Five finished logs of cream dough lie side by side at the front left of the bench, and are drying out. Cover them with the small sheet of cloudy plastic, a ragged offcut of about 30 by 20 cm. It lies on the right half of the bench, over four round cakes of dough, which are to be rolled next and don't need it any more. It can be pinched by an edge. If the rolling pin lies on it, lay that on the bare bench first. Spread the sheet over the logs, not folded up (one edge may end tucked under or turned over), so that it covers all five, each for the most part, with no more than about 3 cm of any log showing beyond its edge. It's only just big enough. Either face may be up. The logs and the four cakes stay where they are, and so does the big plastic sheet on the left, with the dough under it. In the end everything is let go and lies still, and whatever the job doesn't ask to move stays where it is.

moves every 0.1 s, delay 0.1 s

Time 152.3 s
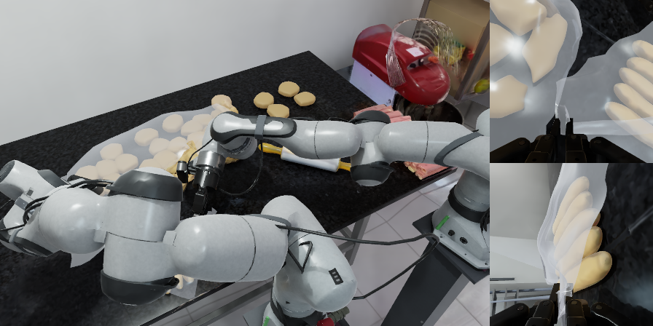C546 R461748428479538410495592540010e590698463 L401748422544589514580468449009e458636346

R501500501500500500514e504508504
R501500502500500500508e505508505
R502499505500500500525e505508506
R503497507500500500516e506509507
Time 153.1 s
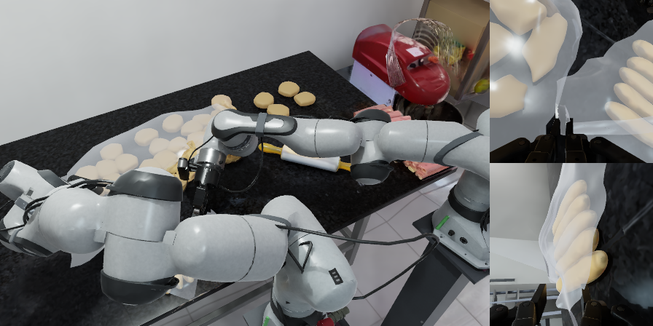C546 R462746432478538410495592539041e590698465 L401748422544589514580468449009e458636346

R512461541501499500517
R510449539502499500512e508491523
R508437537502499500522
R508431536503498500513
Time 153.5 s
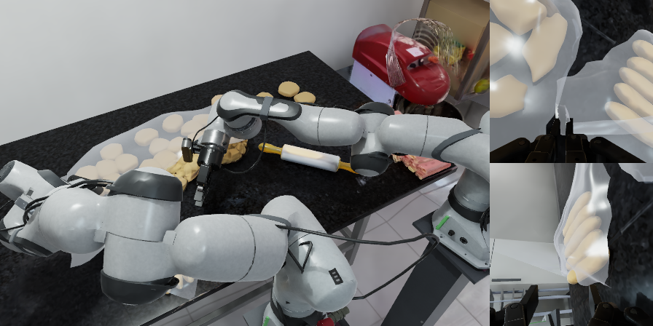C546 R464735444477536409495593538058e592696471 L401748422544589514580468449009e458636346

R507450525503498500512
R505472515503499499500
R504492506
R504504501
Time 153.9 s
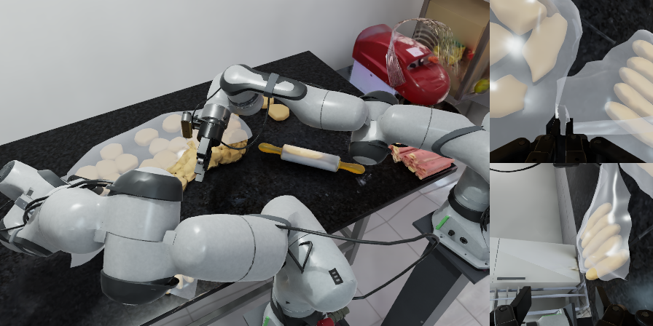C546 R464719451477536410494592539071e592690475 L401748422544589514580468449009e458636346

R505506501
R504506501
R503503501
R502501500
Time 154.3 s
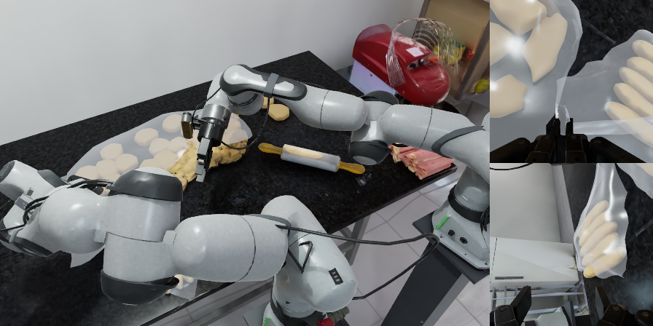C546 R465720451478538410495592540071e592690475 L401748422544589514580468449009e458636346

hold
hold
R501498501
R501499501
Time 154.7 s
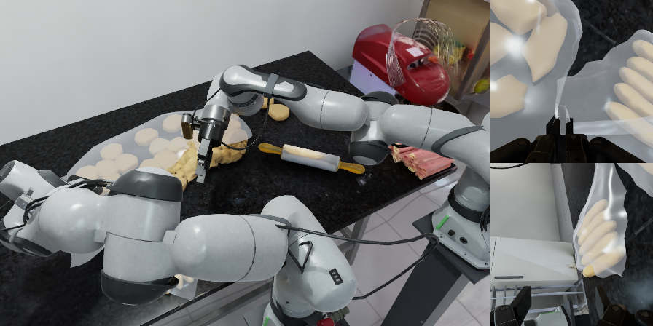C546 R465721451479538410495592540071e592690474 L401748422544589514580468449009e458636346

hold
hold
hold
hold
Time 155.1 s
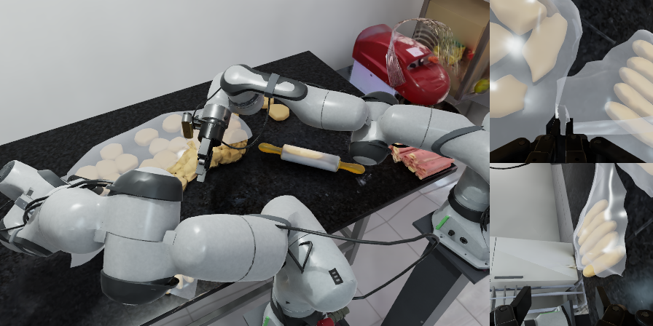C546 R465720451479538410495592540071e593690475 L401748422544589514580468449009e458636346

hold
hold
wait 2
L502502499498500499491
L505504498495501497491
